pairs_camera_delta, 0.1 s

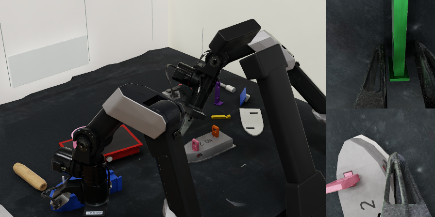R 57 72 1471, -42 91 5, -32 -20 93, 0. L -152 282 1183, 3 87 49, 0 -50 87, 28. Camera 843, 0 -87 -49

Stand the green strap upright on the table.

R: position x=+0 y=+0 z=+0 rotation rx=+0.0 ry=+0.0 rz=-0.1 | L: position x=+0 y=+3 z=+0 rotation rx=-0.5 ry=+0.0 rz=-0.1 grip=-28
